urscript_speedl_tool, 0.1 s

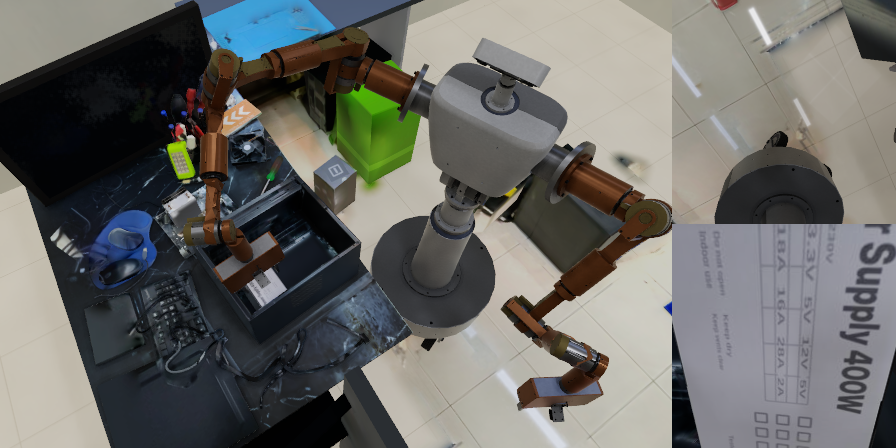R -195 1087 484, 9 99 6, -81 11 -58, 84. L 503 1196 191, -7 99 -11, -100 -7 -6, 84. Base. Camera 1285, 0 86 51, 100 0 0

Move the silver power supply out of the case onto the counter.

speedl(in_tool([0.008, -0.005, 0.029, -0.18, 0.02, 0.02]), a=5) # right
rq_move(0) # right
speedl(in_tool([0.000, 0.000, 0.000, 0.00, 0.00, 0.00]), a=5) # left
rq_move(1) # left
set_base([0.000, 0.000, 0.00])
